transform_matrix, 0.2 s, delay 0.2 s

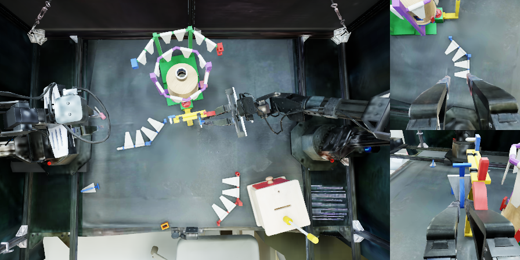R 70 -46 164, -23 96 -16, 97 23 2, 5. L 54 235 299, 9 -52 -85, -98 -19 2, 21. Camera -20 6 857, 9 -2 -100, -1 -100 2
right matrix: -0.056 0.972 -0.229 0.070 0.152 0.235 0.960 -0.046 0.987 0.019 -0.161 0.164; gripper: 0.005
left matrix: 0.175 -0.981 0.088 0.054 -0.831 -0.195 -0.521 0.235 0.528 0.018 -0.849 0.299; gripper: 0.021

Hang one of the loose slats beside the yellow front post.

right matrix: -0.045 0.974 -0.221 0.075 0.163 0.225 0.961 -0.047 0.986 0.007 -0.168 0.161; gripper: 0.000
left matrix: 0.174 -0.981 0.088 0.054 -0.831 -0.194 -0.521 0.235 0.528 0.018 -0.849 0.299; gripper: 0.022
